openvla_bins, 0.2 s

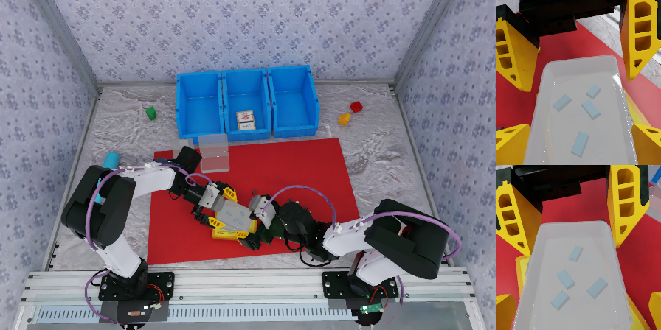R -1 153 934, -82 -13 55, 44 -76 47, 93. L -59 134 942, 82 51 26, -42 85 -32, 72. Camera 950, -1 -50 -86

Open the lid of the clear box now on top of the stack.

128 128 128 128 129 127 255 128 128 128 128 129 128 179
